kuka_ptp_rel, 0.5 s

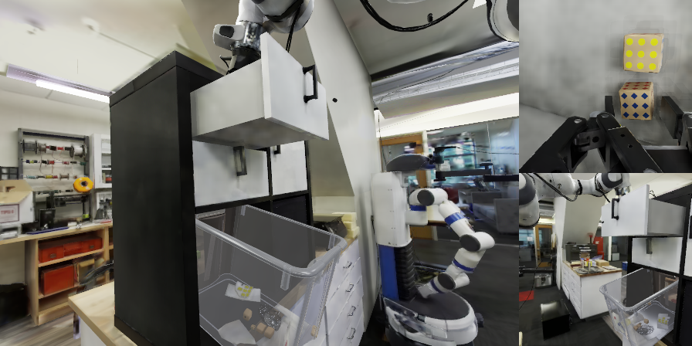R joints 40 29 -51 -55 25 96 -96, 724 113 563, 34 3 -94, -94 -8 -35, 48. Camera 370 518 398, 57 -82 5, -82 -57 -6

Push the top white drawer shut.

PTP_REL {A1 1.77, A2 -1.33, A3 -1.74, A4 5.87, A5 -4.15, A6 -1.52, A7 4.53}
GRIP(48.4)
